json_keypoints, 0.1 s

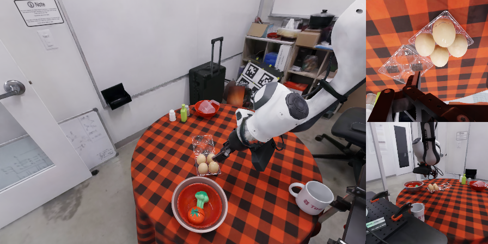R 603 56 153, 52 8 -85, -13 99 2, 83. Camera 366 445 674, 59 -51 -63, -69 -73 -5
{"arm": {"points": [541.5, 46.3, 255.7, 610.2, 5.0, 152.6, 596.7, 107.4, 154.3]}}

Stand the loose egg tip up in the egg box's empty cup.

{"arm": {"points": [533.0, 45.4, 264.2, 599.8, 3.3, 160.1, 585.4, 105.7, 160.8]}}
